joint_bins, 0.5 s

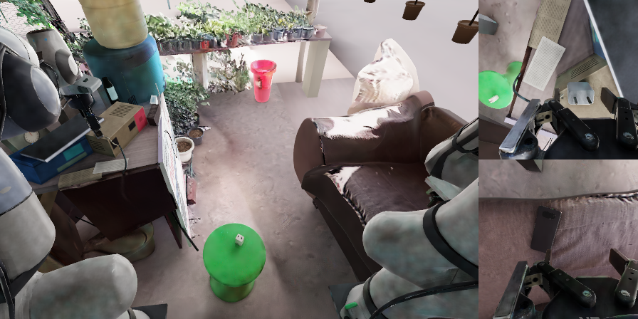R joints -39 -2 -17 -160 -4 158 30, 219 -640 417, -1 -1 -100, 99 14 -1, 88. L joints 16 23 0 -96 0 118 72, 633 508 568, -2 0 -100, 82 57 -1, 66. Camera -134 27 1126, 70 -5 -71, -10 -100 -3

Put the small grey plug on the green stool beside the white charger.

128 128 128 128 128 128 128 254 128 128 128 127 128 129 128 190
